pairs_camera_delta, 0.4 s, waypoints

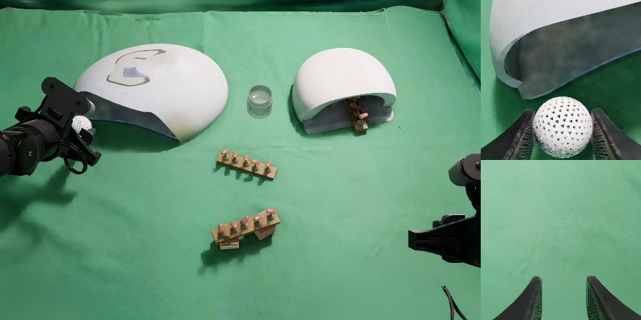R 273 89 559, 2 1 100, 100 -1 -1, 29. L -288 -58 776, 10 -27 96, 83 55 7, 39. Camera 681, 0 -50 -86

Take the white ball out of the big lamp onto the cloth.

R: position x=-1 y=+0 z=+0 rotation rx=+0.0 ry=+0.0 rz=-0.2 grip=+1 | L: position x=-45 y=+2 z=-7 rotation rx=-14.6 ry=+1.5 rz=+2.2 grip=-4
